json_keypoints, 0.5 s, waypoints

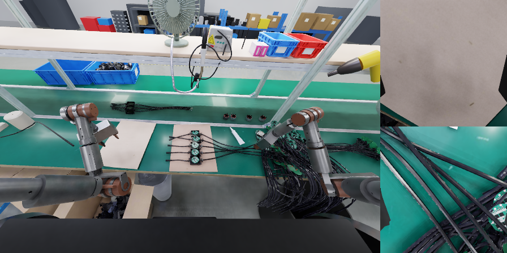R 572 -447 125, 26 1 -96, 62 -77 16, 72. L 571 447 125, 26 0 -97, 59 -79 16, 72. Base. Head 0 49. Camera 150 0 720, 67 -3 -74, 0 -100 4
{"right": {"points": [540.6, -447.7, 240.7, 543.5, -411.4, 117.5, 600.6, -481.7, 132.3]}, "left": {"points": [539.2, 447.3, 240.6, 597.7, 410.9, 132.1, 543.6, 483.8, 117.5]}, "base": [0.0, 0.0, 0.000], "head": [0.000, 0.850]}

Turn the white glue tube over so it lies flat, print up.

{"right": {"points": [540.6, -447.5, 240.6, 543.5, -411.2, 117.4, 600.5, -481.6, 132.1]}, "left": {"points": [539.2, 447.3, 240.5, 597.6, 410.9, 131.9, 543.5, 483.9, 117.3]}, "base": [23.4, 8.0, 0.001]}
